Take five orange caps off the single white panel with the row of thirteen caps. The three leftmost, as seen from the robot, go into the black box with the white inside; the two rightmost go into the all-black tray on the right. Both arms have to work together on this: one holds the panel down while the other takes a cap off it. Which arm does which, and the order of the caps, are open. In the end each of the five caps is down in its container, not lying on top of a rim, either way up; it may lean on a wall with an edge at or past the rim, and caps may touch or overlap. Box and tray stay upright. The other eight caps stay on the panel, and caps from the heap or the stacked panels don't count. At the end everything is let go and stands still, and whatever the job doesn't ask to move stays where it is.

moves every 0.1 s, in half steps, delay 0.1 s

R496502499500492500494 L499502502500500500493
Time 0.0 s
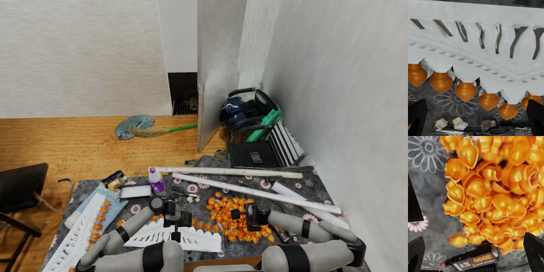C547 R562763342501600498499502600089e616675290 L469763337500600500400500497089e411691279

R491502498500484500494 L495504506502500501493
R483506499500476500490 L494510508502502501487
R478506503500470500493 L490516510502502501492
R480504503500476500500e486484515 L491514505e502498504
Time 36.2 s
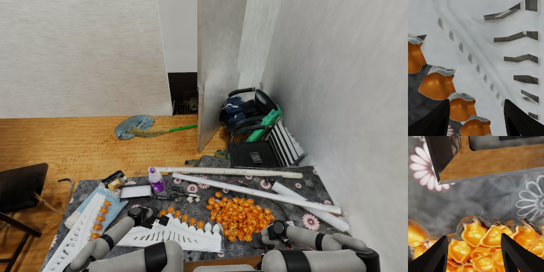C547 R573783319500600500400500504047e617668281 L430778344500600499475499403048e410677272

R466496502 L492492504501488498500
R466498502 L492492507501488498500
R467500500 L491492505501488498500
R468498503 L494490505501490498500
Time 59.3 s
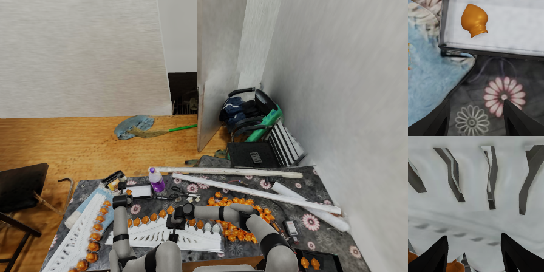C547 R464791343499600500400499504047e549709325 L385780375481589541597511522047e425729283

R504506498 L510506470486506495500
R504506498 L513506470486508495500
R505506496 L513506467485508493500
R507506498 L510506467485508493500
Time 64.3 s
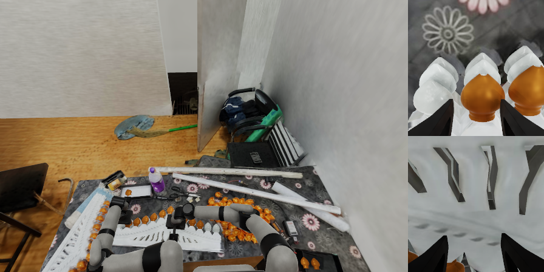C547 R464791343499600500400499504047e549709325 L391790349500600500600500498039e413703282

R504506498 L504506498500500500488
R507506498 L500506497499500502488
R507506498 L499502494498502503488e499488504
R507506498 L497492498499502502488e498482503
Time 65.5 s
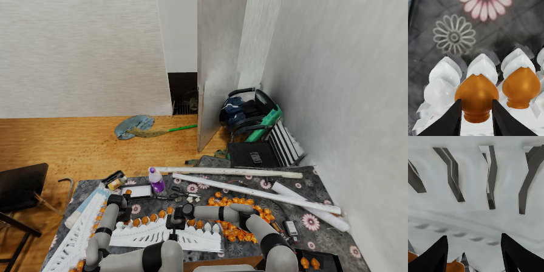C547 R464791343499600500400499504048e549709325 L391784351498600504600502499023e412699282

R507506501 L503488532510494503489
R507504501 L502484540513494503494
R507504501 L500500500500500500492
R507504501 L500500500500500500494
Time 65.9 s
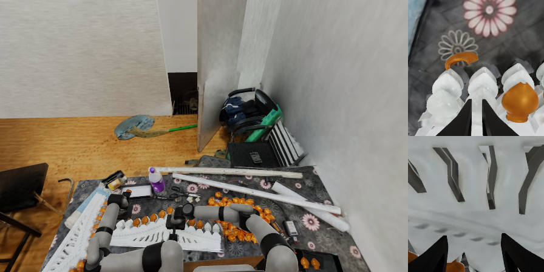C547 R464791343499600500400499504048e549709325 L391784355495599509600504502008e413699282

R507504501 L502498504503500500495
R507504501 L502496507
R507504501 L504498505
R507506501 L503498502
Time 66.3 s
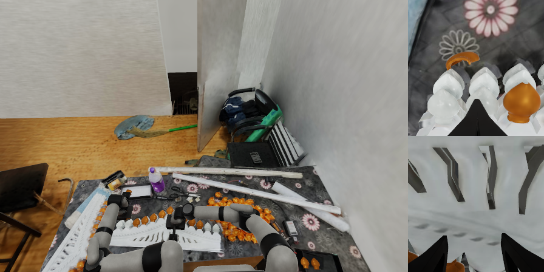C547 R464791343499600500400499504048e549709325 L391784354495599509600505502000e413699283

R507504501 L505496504
R507504501 L498498509500494497534
R507506501 L493500512500488497534
R507504501 L495502514500488497525
R507504501 L498498516501490498523
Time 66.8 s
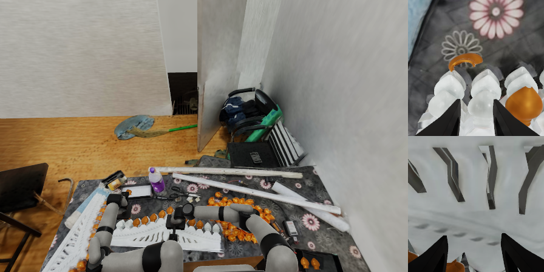C547 R464791343499600500400499504048e549709325 L390785355496600508600503507031e413700284

R507504501 L495498514501490498518
R507504501 L495498514501490498510
R507504501 L493498512501492498500
R507504501 L496498512501492498500e508492519
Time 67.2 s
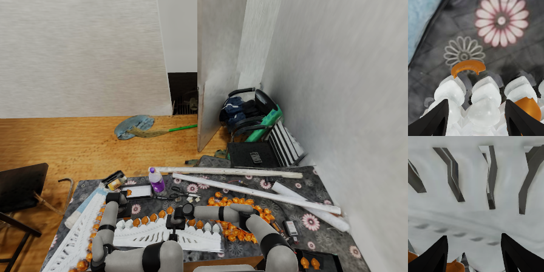C547 R464791343499600500400499504048e549709325 L389785357497600508599502514050e415702287

R506504499 L496496512500492497500e508490522
R507504501 L496494515501492498500
R507504501 L501498516501492498500
R507504501 L503500510500494497500
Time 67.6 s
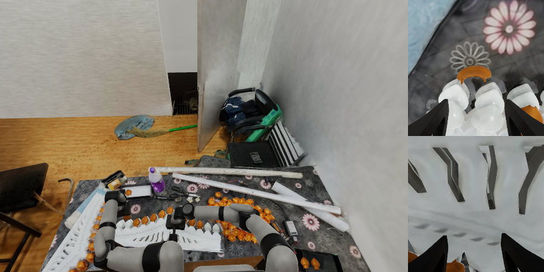C547 R464791343499600500400499504048e549709325 L387785359497600508598501520050e417702290

R507504501 L498498509501496498500
R507504501 L496496512501494498500
R507504501 L496498512501492498500e511490521
R507504501 L501498516501492496500e512488524
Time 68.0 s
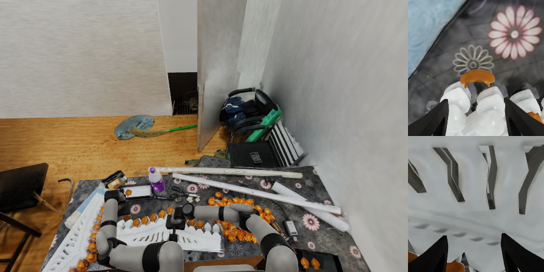C547 R464791343499600500400499504048e549709325 L385786359496600508597502525050e418703292

R507504501 L502494514502494497500
R507504501 L506496512
R507504501 L504496505
R507504501 L504498505
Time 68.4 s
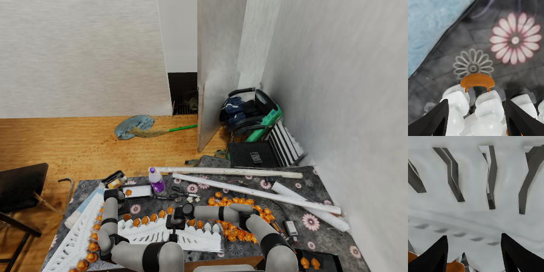C547 R464791343499600500400499504048e549709325 L385786361498600508596500529050e420702295

R507504501 L502498504
R506504499 L505498504
R507504501 L502496504
R507504501
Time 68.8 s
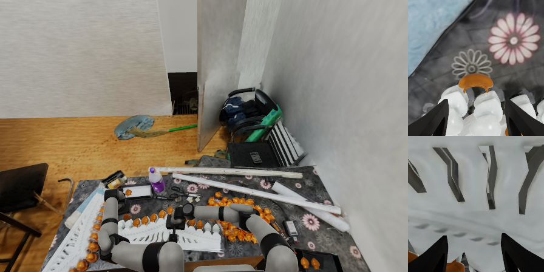C547 R464791343499600500400499504048e549709325 L386786361498600508596500529050e420702295

R507504501
R507504501
R507504501
R507504501
R507504501
R506504499
R507504501 L499512502
R507504501 L498524503498498499500
R507504501 L500532503498496499500
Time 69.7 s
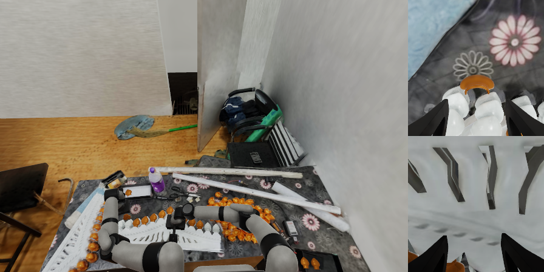C547 R464791343499600500400499504048e549709325 L385787361497600508596500529050e420702296

R507504501 L506522505
R507504501 L505520504
R507504501 L498526499
R507504501 L501532498
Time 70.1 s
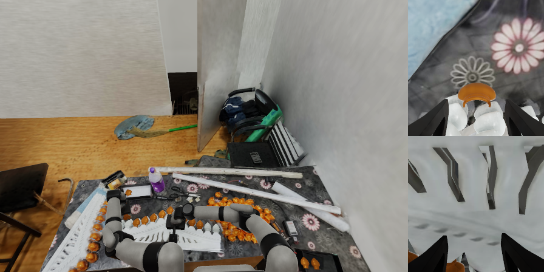C547 R464791343499600500400499504048e549709325 L385791362497600507595501530050e423704299

R507504501 L506530502
R507504501 L508526503
R507504501 L505522504
R507504501 L503516502
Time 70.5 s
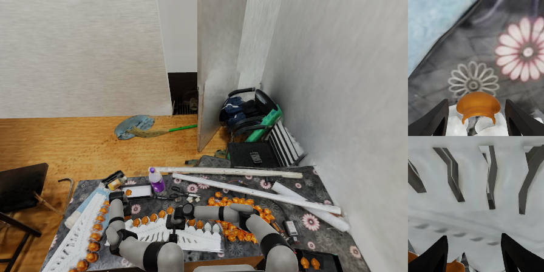C547 R464791343499600500400499504048e549709325 L385797361497600507595501531050e425706301

R507504501 L504512501
R507504501 L503506502501500498494
R507504501 L500504500500500500494
R507504501 L500502500500500500488
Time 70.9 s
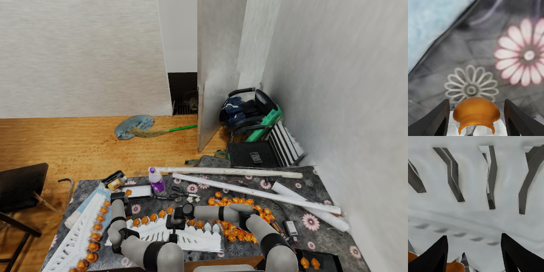C547 R464791343499600500400499504048e549709325 L385798362497600507595500531046e426707302

R506504499 L502502501500500500488
R507504501 L502502501500500500488
R507504501 L500502500500502500488
R507504501 L500500500500502500488
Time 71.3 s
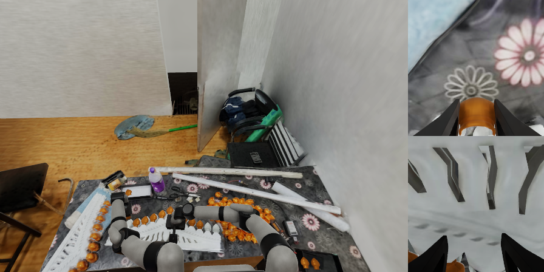C547 R464791343499600500400499504048e549709325 L385798362497600507595500531029e426707303

R507504501 L501502498500500500488
R507504501 L501502498500500500494
R507504501 L501502498498500499494
R507504501 L499490502500500500494
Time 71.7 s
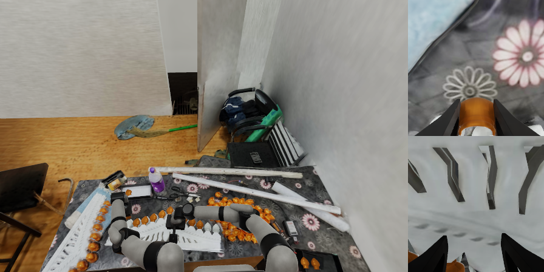C547 R464791343499600500400499504048e549709325 L385798362498600508595500530029e426707302

R507504501 L500480503500500500504
R507504501 L498472506
R507504501 L493472502
R507504501 L498470509
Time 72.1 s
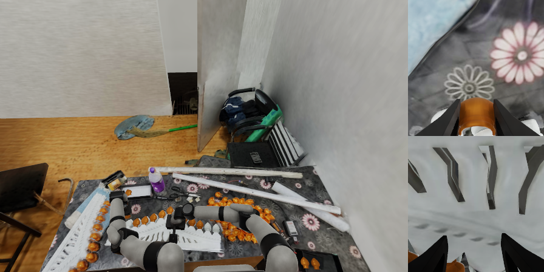C547 R464791343499600500400499504048e549709325 L385795363498600508595499531029e426706302

R507504501 L498478509
R507504501 L497478510505500504500
R507504501 L500476513509500505500
R507504501 L498484506508500503500
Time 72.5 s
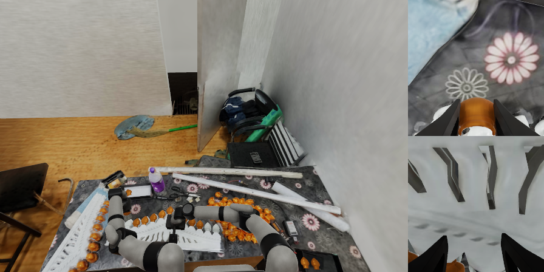C547 R464791343499600500400499504048e549709325 L386789366498599512595499531029e424704301

R507504501 L493496502506500505500
R507504501 L497496513509500505500
R507504501 L500492523512500504500
R507504501 L499488527514500505500
